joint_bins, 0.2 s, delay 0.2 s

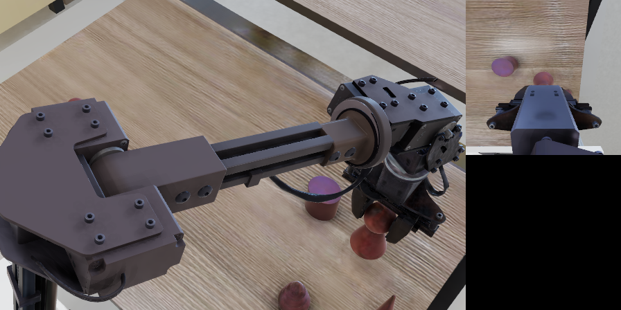R joints -21 17 1 2 72 -20, 334 -131 102, 0 1 -100, -5 -100 -1, 30. Camera 31 -188 586, 45 37 -81, 63 -78 0

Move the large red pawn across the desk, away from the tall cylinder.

136 123 128 129 130 129 0
